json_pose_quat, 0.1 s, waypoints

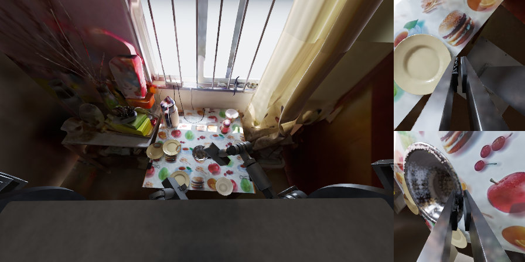R 480 -80 86, 28 40 -87, -51 -71 -49, 7. L 256 72 78, 26 -34 -90, -80 -60 0, 4. Base. Camera 62 2 976, 59 -1 -81, -1 -100 0
{"right": {"position": [0.480, -0.080, 0.086], "rotation": [0.240, -0.921, 0.297, -0.075], "gripper": 0.007}, "left": {"position": [0.256, 0.072, 0.078], "rotation": [0.099, 0.871, -0.439, 0.196], "gripper": 0.004}, "base": [0.000, 0.000, 0.000]}

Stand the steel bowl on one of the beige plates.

{"right": {"position": [0.481, -0.081, 0.087], "rotation": [0.238, -0.921, 0.298, -0.076], "gripper": 0.000}, "left": {"rotation": [0.098, 0.872, -0.438, 0.195], "gripper": 0.005}}
